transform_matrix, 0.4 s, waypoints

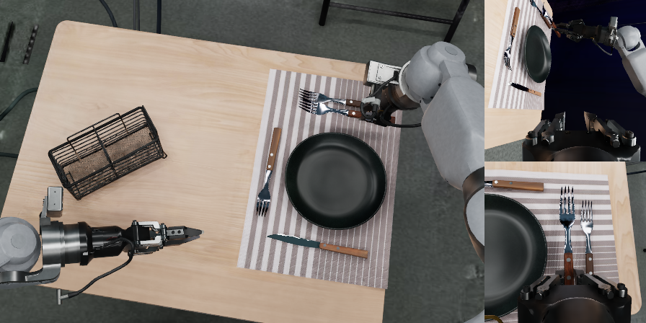R 678 -166 61, 11 25 -96, 99 -2 11, 14. L 336 112 239, 29 -91 -28, 8 -27 96, 30. Camera 119 -5 1285, 32 5 -95, 16 -99 0
right matrix: -0.013 0.993 0.115 0.678 0.967 -0.017 0.253 -0.166 0.254 0.114 -0.961 0.061; gripper: 0.014
left matrix: 0.953 0.084 0.292 0.336 0.303 -0.270 -0.914 0.112 0.002 0.959 -0.283 0.239; gripper: 0.030

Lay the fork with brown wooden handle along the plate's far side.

right matrix: -0.001 0.994 0.107 0.682 0.968 -0.026 0.251 -0.169 0.252 0.104 -0.962 0.052; gripper: 0.000
left matrix: 0.953 0.085 0.292 0.336 0.304 -0.270 -0.914 0.112 0.001 0.959 -0.283 0.238
